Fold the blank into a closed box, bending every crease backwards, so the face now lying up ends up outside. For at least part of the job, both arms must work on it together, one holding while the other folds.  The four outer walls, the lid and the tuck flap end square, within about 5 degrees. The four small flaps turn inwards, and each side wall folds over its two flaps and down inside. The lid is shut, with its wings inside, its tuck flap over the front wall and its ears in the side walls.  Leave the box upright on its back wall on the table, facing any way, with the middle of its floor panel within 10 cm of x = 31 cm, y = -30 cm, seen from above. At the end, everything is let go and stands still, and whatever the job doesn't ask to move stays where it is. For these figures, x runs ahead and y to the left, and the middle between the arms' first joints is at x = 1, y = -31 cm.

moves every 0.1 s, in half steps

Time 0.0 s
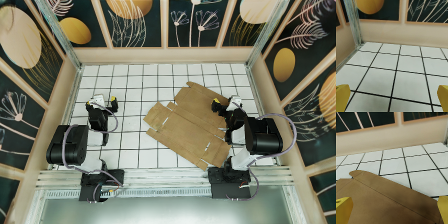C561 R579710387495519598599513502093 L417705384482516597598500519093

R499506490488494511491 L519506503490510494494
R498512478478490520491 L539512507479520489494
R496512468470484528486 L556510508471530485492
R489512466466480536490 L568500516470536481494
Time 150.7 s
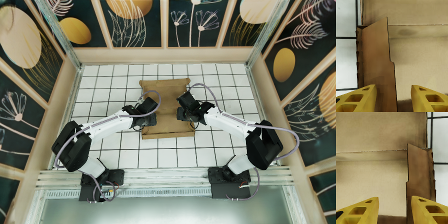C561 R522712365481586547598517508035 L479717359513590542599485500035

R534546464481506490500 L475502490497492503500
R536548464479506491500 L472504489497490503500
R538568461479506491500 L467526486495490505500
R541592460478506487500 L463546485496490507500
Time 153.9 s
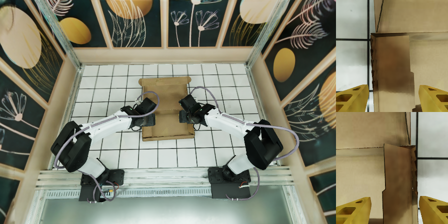C561 R530719363492589545600507506052 L474719359506590544600492502052

R537524474487502481500 L455514478493496522500
R524516479488502486500 L469510483494498516500
R516514481490500492500 L478506487494498510500
R509510487493500496500 L490502492495498505500
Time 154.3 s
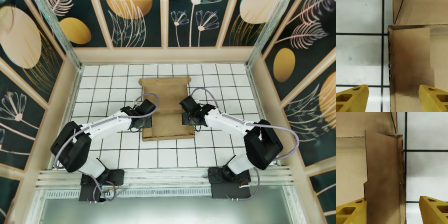C561 R534720361498591542600500505052 L469720357498591542600500504052

R502508493 L497500497
R501506496
R500504498 L505498503
R498504499 L507498504
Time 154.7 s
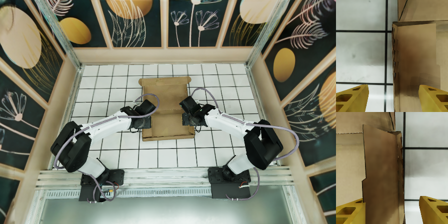C561 R534721360498591541600499505052 L468721357497591541600502504052

L507496504
L507496504
L507496504
L507496504
L507496504
L505498503
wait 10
L508512498500498498495
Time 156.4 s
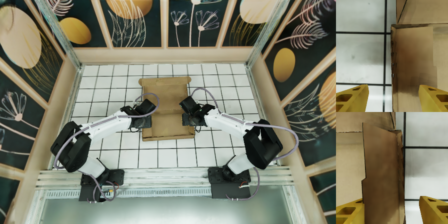C561 R534721360498591541600499505052 L468720357497591541600501504052

L514522497500496498495
L514532497
L512538499
L510540499
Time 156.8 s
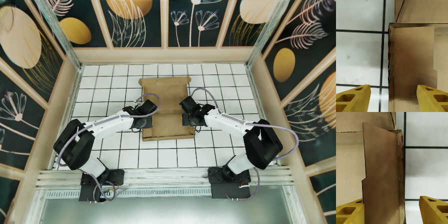C561 R534721360498591541600500505052 L470723358497591541600500507048

L507546496
L504550493
L504550491
L502548493
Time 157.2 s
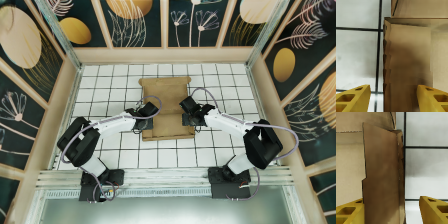C561 R534721360498591541600500505052 L471728358497591540600500507048

L502548493
L502538493500502502495
L500530492500502502495
L500522492500502502492
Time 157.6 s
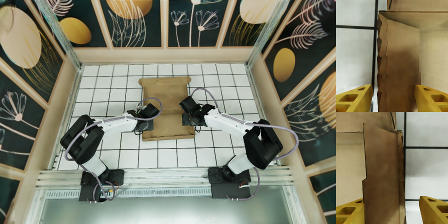C561 R534721360498591541600500505052 L471731359498591541600499507042

L498522490500502502492
L493522487501502504492
L488522486499502504492
R500492502 L486520485499502504492
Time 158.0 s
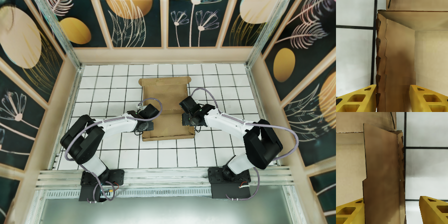C561 R534721360498591541600500505052 L471732358498591541600499507030

R499482502 L484518487499502504492
R497474505500498500500 L483516490499502504492
R497466505 L483514490500502502492
R496458507 L483512490500502502492
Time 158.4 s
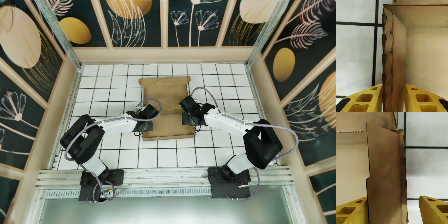C561 R534720360498591541600500505052 L470733357497591540600500507019

R496454507500496500500 L482510492500502502492
R498460507 L484506496502502501492
R507470502 L488504495502504501494
R513478503 L490504494
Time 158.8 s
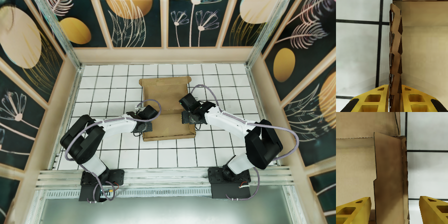C561 R533717361498591540600500506052 L469733357496592540600500508008

R513480501 L492502494
R515480500502496500495 L492502494
R516480500502496500495 L492502494
R516480498502496500495 L493502496
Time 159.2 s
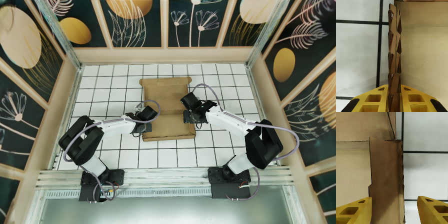C561 R535717362498592540600500506047 L469734357498591541600500507008

R514480497 L495502495
R509482494 L495502495
R509484494 L495502497
R509484494 L495502497
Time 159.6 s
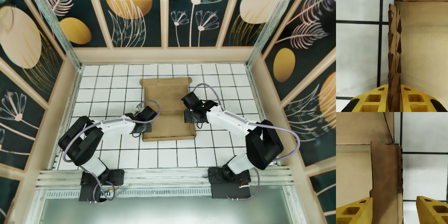C561 R536717362498592540600500506046 L469734357498591542600500506008

R509482494 L495502497
R507486494 L495502497
R505492495 L497502497
R503500495 L497502497
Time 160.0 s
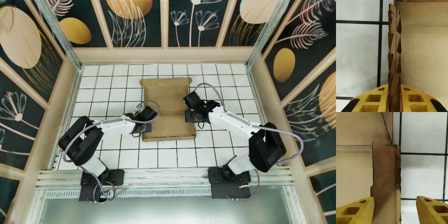C561 R536715362497591541600500507046 L469734357498591542600500506008

L497502497
L497502497
L497502497
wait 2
R496512501501500510500
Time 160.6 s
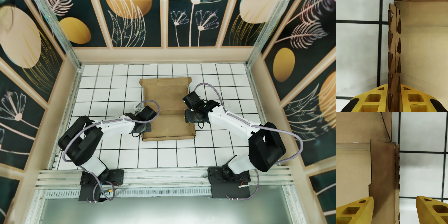C561 R537715361497591540600500507046 L469734357498591542600500506008

R492522502499500519500
R488532503499500527500
R480528509503500534500
R471522516507498533500
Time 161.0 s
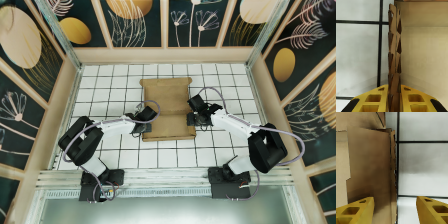C561 R538722359491593536600508505046 L469734357498591542600500506008

R468516519510498530500
R466504521510498522500
R470502520511498520505
R474504519511500518505
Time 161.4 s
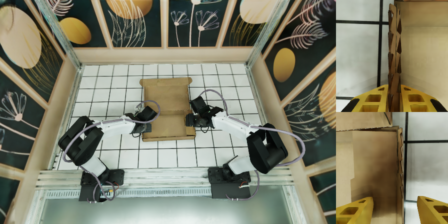C561 R536725359483591537598516506049 L469734357498591542600500506008

R479510516508500516500
R481506515505500513500
R480502518507502511500
R479504516506502507500
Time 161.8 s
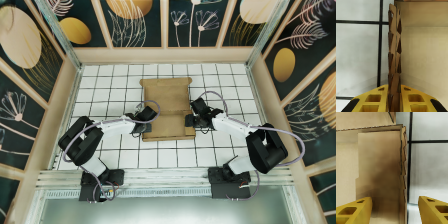C561 R535726360479590538598520507050 L469734357498591542600500506008

R479508514505502503495
R482512511504502501495
R482512511502502501495
R484508510
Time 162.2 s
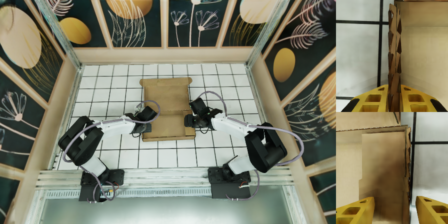C561 R534727360479590538598520508044 L469734357498591542600500506008

R486508512
R486506512
R486506512
R490504511
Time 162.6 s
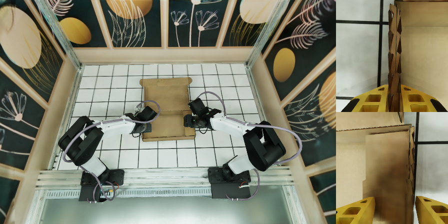C561 R533728360478590538598520507044 L469734357498591542600500506008

R494500510
R498498509
R501498506
hold
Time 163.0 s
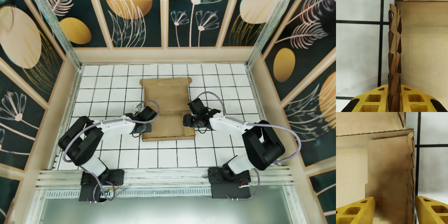C561 R532728361478589539598521506044 L469734357498591542600500506008

hold
hold
hold
R502506500500500494500
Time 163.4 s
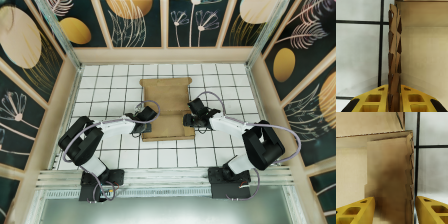C561 R533728361479589539598521506044 L469734357497591542600500506008

R502514500501500489500
R502520500500500485500
R502520501500500485500
R505516503502500485500
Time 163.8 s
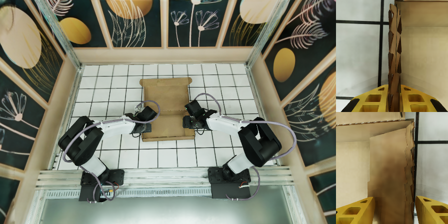C561 R533731360485591538599513507044 L469734357497591542600500506008

R503514505505502486500
R502512508505502486500
R502514508505502486500
R502508508503502489500
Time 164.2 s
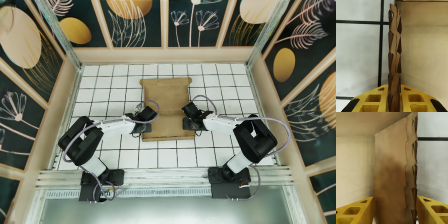C561 R534735360492592539600506507044 L469734357497591542600500506008

R502498508504502493495
R501492510504502493495
R501490510504502493495
R500490508502502491495
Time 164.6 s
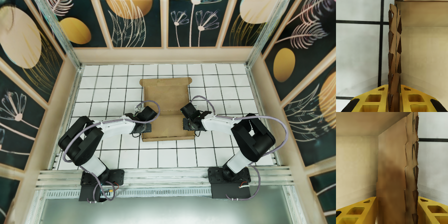C561 R534735361495591540600502507037 L469734357497591542600500506008

R503492505500502494495
R509494502500500494495
R512496499499500496495
R514496498497500497495
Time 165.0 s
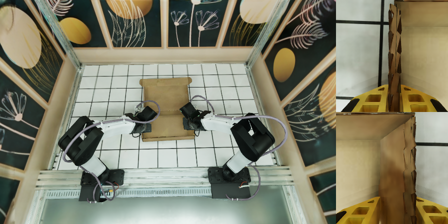C561 R534735362497591542600501507030 L468734357497591542600500506008

R514496498497500497495
R514496497498500499495
R516496498498498499495
R518496497498498499495
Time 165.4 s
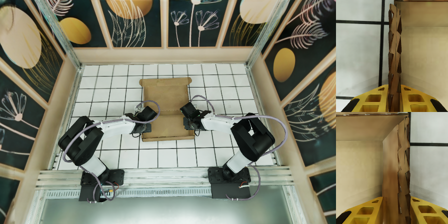C561 R535735362497591542600500506022 L468734357497591542600500506008

R515496496498498499495
R511496493498496499495
R511496493498496499495
R511496493498496499495
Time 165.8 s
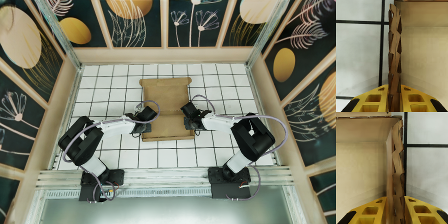C561 R536735362498591542600500505015 L468734357497591542600501506008

R508496492498496499495
R506496492498496500495
R504496493
R502498493
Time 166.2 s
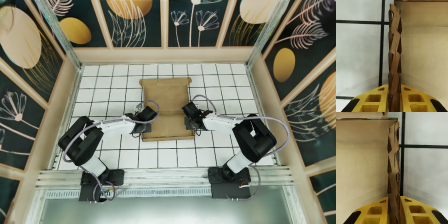C561 R537734362497591542600500507009 L468734357497591542600501506008

R500502494
R502504493
R500504494
R500504494
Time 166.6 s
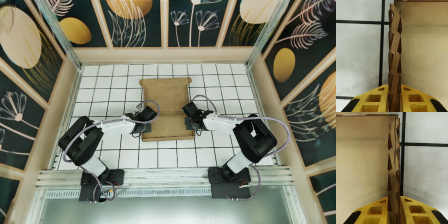C561 R537734361497591541600500507009 L468734357497591542600501506008

hold
hold
hold
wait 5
R500498502500502500519 L502500501500500498520
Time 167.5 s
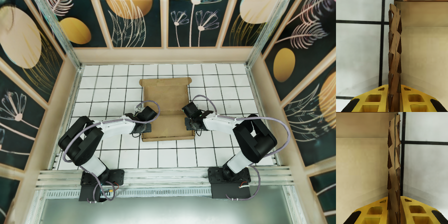C561 R537735361497591541600500508014 L468734357497591542600501506012

R500498502500502500519 L500500502500500498520
R500500502500500500510 L503498503500500500511
L501496506
L502496508
L504496509
R500478500 L504474507
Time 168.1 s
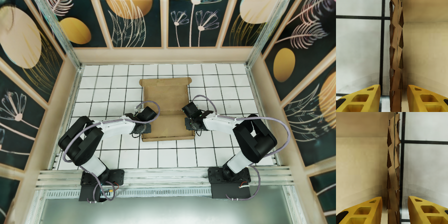C561 R537735361497592540600500508028 L468734356497592540600501506027

R500456498 L503454503
R498438499 L503434503
R495424503 L508416506507498496500
R493422504 L508408506509498494500
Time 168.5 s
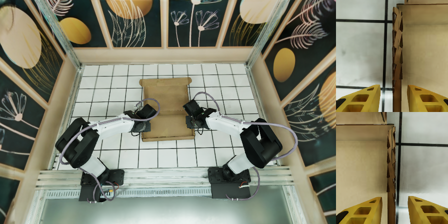C561 R537727360497591541600500507028 L468728356496592539600502506027

R496426499 L503410503507498496500
R512446505497500511500 L505434495507514496500
R528464513496500526500 L510454489509528494500
R538478519495500536509 L514470484511542493500
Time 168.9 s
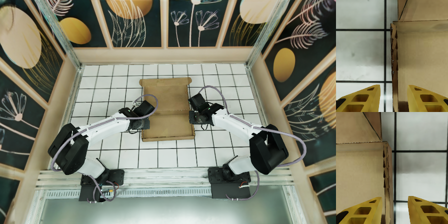C561 R541718362492591541600508503030 L468720355500591541600500500027

R534486518496494542509 L517484479508550492500
R521492517497488546509 L525486483512554489500
R512488524501484551505 L533482492515556486500
R507480529505484552507 L538478496518556483505
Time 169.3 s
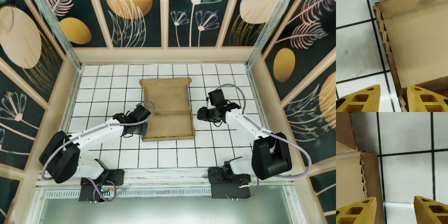C561 R551718365475590537596528497042 L468721349511591539597499476028

R506476531508482554500 L539476500518556483505
R506474530510482553507 L537474501518556481500
R508478531508482554500 L537474499518558481500
R488488549508480556508 L538474496520558480500
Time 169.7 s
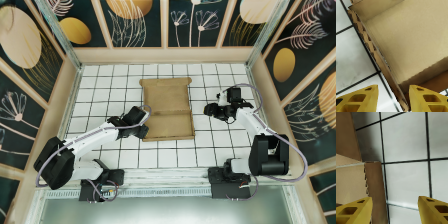C561 R557716368455581538586550495051 L470721347524590537588496453031

R466492569510476555506 L540474496520558480500
R453484591517476558510 L540472496519558479500
R453470605523478558507 L540472496519560479500
R458466610525480558510 L540470494521560478500
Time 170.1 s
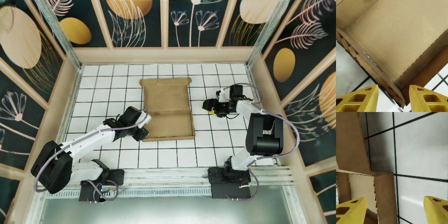C561 R553719378434568533572570499064 L472721344537588531574494433031

R462468609523482558507 L541470491521560478500
R463470605519484559510 L541470490521560478505
R466472600517484560507 L541470490521560478505
R467472595515486558510 L539470490521560478500
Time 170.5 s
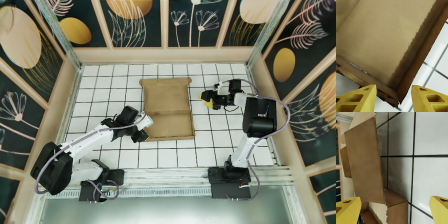C561 R549719392419548532552585505077 L474720342548585523554493416036

R470472586514486556506 L537472491519556479500
R477472570512488546500 L531474492517546479500
R480474559512488540507 L529478493514540482500
R482474550511488536507 L527480493513536484500
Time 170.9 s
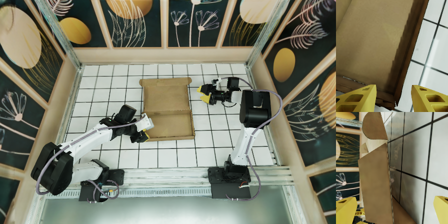C561 R546718402410531532535593507086 L476719340556581517536495407036

R485480545512488532500 L525484494511532485500
R485484537509488527500 L522484496509526485500
R488486532510488522500 L520482499507522488500
R487486528509490520500 L520482499507520488500
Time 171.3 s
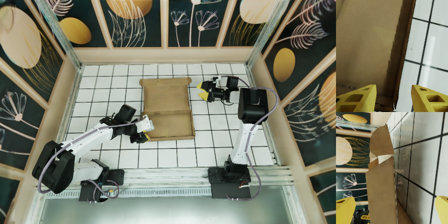C561 R546717407407521531525597509087 L477719339559580513526496404036

R489488523510490516500 L518482499507518488500
R491494515507490513500 L522480496507526486500
R492494510509490510500 L523480492509536485500
R493496506508492508500 L523480492507534486500
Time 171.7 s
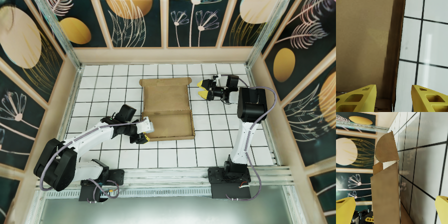C561 R545716409406517531521597510087 L478720337561579507516496401036

R493500506508492506500 L522474496507526486500
R493504504505492505500 L521472501507518486500
R492508502503492505500 L517472504505512488500
R494506501503492503500 L516474504505508488500
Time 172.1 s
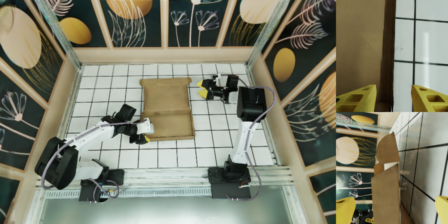C561 R545717410406515530519598511087 L479720337563578504509498400036

R496500501505494503500 L516476506503506489500
R496494501 L514480505504506491500
R496496499 L509484504502504493500
L505492503
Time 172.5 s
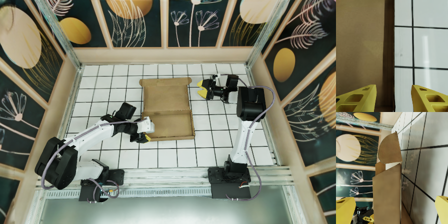C561 R545716410405513528517598514087 L480717337566575503506499400036

hold
hold
hold
hold
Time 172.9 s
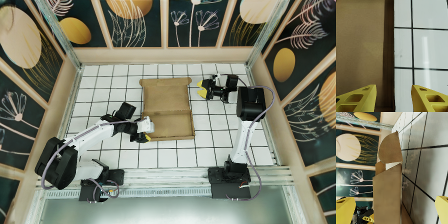C561 R544716410405513528517598514087 L481717337567574503506499400036

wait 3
R481502497 L504514501
R461500493 L510528499
R450502492 L515540500
R452508492498504499500 L516548500
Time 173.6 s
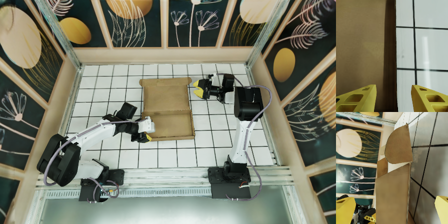C561 R538715408404512524516597517087 L482720338567574502506498400036

R460510498495508497500 L517554496
R468510502495512497500 L516554498
R468512502495512497500 L517552502504496501500
R467512500495512497500 L515550502504496501500
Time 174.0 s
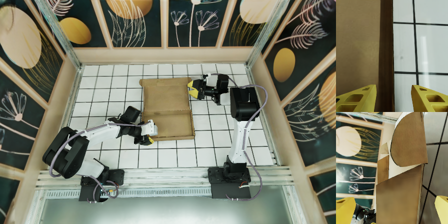C561 R530715408403512523516597517087 L484727337567574500504496400036

R480512503495512497500 L511538503506494500500
R485514504495512497500 L503524503507494502495
R489514505493512498500 L499516504507494502495
R488516503493512498500 L499514502505494503492
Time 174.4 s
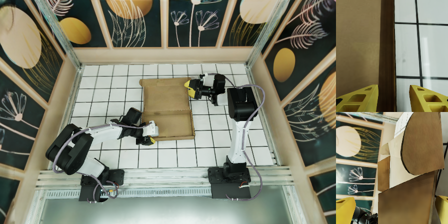C561 R526714408404512524516597517087 L486729338568573502505498400030

R486518502493510498500 L496516499503496505494
R494514501493510498500 L495516495501496506492
R502512501493510498500 L493514496501496506492
R507508502495512497500 L495510497501496504492
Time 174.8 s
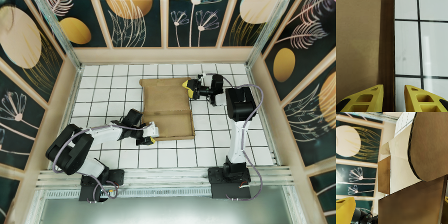C561 R524714407404512524516597517087 L485730337567575503506499400019

R509504502495512497500 L498504500500498502492
R508500500495510497500 L500500502500500500492
R508496500495510497500 L500498502500500500493
R506496500497510497500 L500498502500500500495
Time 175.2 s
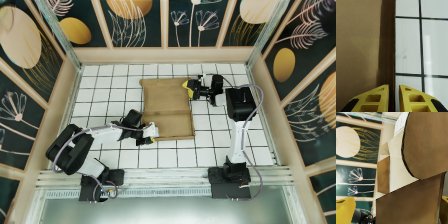C561 R524714407404512524517597516087 L485731337566575504507499400007

R506496500497510497500 L500498502500500500495
R508496500498510499500 L500498502500500498495
R508494500498510499500
R506494500498510499500
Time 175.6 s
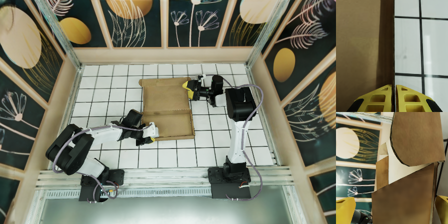C561 R524716407404513525517598514087 L485731337566575504507499400002

R505488503500508498500
R503480505504506499500 L502498500500502498506
R503478503
R502486501
